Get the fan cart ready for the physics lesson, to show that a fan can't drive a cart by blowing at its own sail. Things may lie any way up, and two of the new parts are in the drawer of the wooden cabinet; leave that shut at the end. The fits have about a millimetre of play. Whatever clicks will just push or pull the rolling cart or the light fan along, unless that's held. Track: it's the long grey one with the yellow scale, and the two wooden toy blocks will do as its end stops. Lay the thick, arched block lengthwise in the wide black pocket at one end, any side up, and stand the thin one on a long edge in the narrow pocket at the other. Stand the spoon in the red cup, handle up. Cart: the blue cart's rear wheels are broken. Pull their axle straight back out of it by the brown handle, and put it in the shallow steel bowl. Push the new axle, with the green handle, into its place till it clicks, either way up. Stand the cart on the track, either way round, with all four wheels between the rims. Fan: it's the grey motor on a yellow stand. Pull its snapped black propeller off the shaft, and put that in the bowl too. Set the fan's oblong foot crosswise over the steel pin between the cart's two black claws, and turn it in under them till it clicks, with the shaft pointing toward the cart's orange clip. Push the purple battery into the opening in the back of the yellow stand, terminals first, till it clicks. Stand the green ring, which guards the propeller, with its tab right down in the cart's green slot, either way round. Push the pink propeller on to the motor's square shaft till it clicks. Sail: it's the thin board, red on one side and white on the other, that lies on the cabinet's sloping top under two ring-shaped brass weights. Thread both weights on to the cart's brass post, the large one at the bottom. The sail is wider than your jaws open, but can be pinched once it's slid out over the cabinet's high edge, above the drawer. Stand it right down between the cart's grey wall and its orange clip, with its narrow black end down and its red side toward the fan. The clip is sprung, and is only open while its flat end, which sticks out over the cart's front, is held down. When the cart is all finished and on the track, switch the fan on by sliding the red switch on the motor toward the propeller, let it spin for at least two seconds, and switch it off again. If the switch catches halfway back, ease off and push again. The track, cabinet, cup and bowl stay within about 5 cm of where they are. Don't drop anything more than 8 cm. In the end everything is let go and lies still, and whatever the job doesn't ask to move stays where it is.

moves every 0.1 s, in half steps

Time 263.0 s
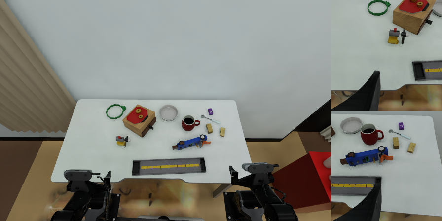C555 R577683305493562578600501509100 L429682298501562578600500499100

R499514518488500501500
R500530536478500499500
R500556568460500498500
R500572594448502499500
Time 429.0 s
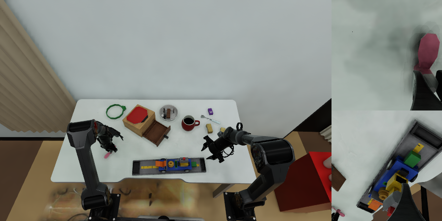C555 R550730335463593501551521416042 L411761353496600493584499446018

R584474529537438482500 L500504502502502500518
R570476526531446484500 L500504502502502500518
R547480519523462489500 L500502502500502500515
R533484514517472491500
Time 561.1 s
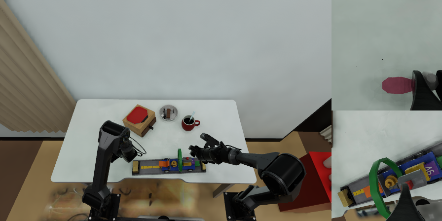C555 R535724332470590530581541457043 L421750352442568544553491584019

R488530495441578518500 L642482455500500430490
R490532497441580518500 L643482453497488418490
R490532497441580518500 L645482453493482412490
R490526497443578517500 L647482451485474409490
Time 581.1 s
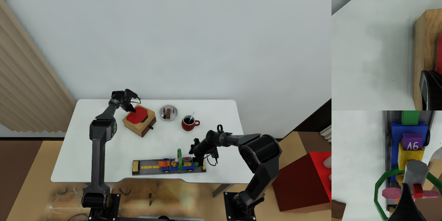C555 R531732330464593497506499400042 L438741416507596527582510444000

L504522506
L506516504
L508518502
L508514498
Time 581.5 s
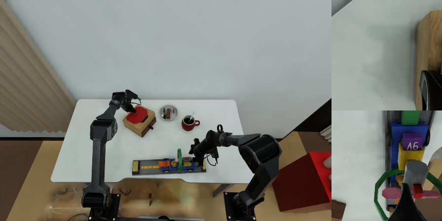C555 R531732330464593497506499400042 L438743417507595529582511444000

L508512496
L512508493
L515504491
L521502487
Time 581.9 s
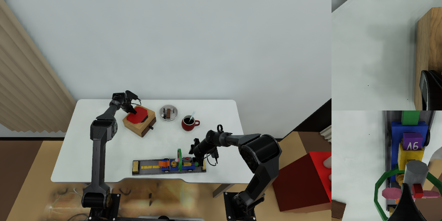C555 R531732330464593497506499400042 L438744416507595529582511444000

L529498484
L537496480
L539496478
L541496476
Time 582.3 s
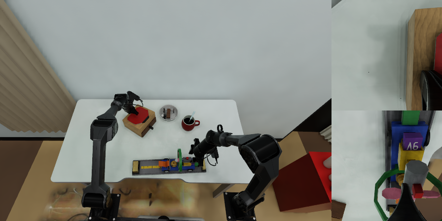C555 R531732330464593497506499400042 L442744414508595529583510444000

L539496476
L537496478
L535496480
L531498482
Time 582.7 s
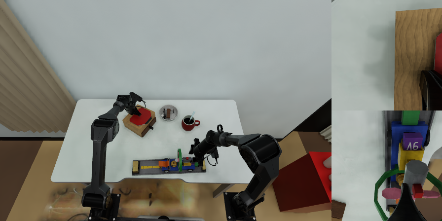C555 R531732330464593497506499400042 L446743411508595529583510445000

L523500487
L521500487
L521498485
L523498485
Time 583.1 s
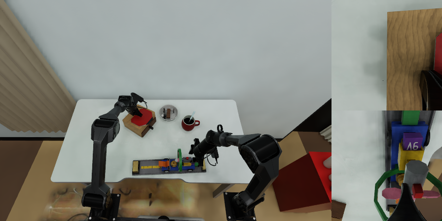C555 R531732330464593497506499400042 L447742410508595529583510445000

L525498484
L519500487
L515500491
L512502493
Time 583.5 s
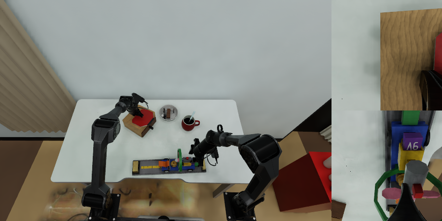C555 R531732330464593497506499400042 L449742409508595529583510445000

L512502493
L512500493
L512500493
L512502493
L512502493
L512500493
L512502493
L512502493
L512502493
L512502493
L512500493
L510502493
L506502496
L504502496
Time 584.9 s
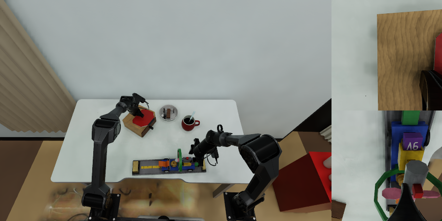C555 R531732330464593497506499400042 L450742408508595529582510444000

L504502496
L504502496
L504502496
L504502496
L504502496
L504502496
L504502496
L502502496
L502502496
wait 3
R494480508518492499500 L492490504
R489456515538482498500 L485476509
R476422532562476502483 L477456511
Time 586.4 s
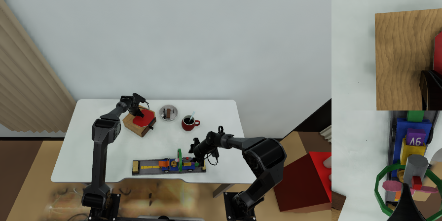C555 R530728331464593505513510401039 L450741408508596528582510444000

R465398546576474505483 L471438518
R448408565579474507491 L453426493502492498500
R435426580574474506500 L440424466500484496500
R418456595568476504500 L426432434496476496500
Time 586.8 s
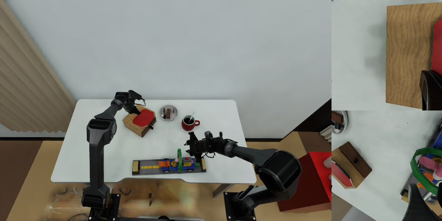C555 R523715340459584535527548417026 L445731404507596526584509446000

R402470608566476504500 L419444415494472496500
R395482617564476506500 L427454418494472496500
R393484619563476508500 L436460432498474496500
R389484615559476516500 L453468459500480496500
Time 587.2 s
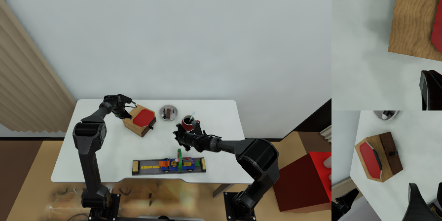C555 R508715359452568555536572441026 L434724389504597522590506457000

R385482613559474520500 L465476476502484496500
R388490607554474527500 L477484491504490498500
R394496603552474529500 L486490499504492498500
R413524587542474530500 L490492507504494498500
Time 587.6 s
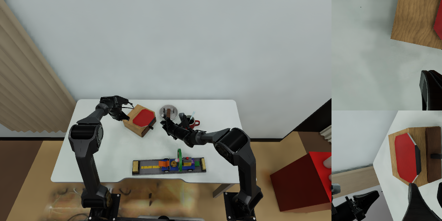C555 R491717376437546563533589468026 L432722386504598521592505461000

R426548571534474528500 L489492509504496498500
R445570549526474527500 L490492509
R454580537520476527500 L491492511
R467558524518478527500 L489492511
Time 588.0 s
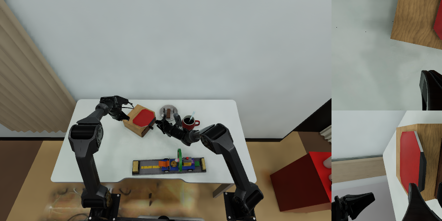C555 R483732384425531558525595483026 L432722386504598521592504461000

R475534516518480527500 L489492511
R483506509513486521500 L489492509
R486488505511492513500 L489492509
R490482503507496510500 L491492511
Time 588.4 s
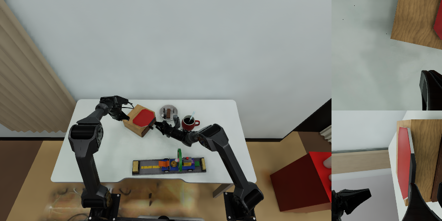C555 R481737385419522554519597488026 L432722386504598521592504461000

R492482504506498508500 L489492511
R492484504504498506500 L489492509
R492486504504498506500 L489492509
R492486502504498506500 L491492511
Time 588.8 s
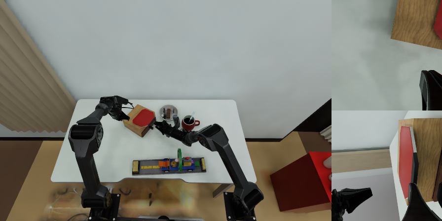C555 R481736385418522554518598488026 L432722386504598521592504461000

R494488504504500506500 L491492511
R494488504504500506500 L490492509
R494488504504500506500 L490492509
R494488504504500506500 L489492511
R494488504504500506500 L491492511
R494488504504500506500 L490492509
R494488504504500506500 L490492509
R496488504504500504500 L491492511
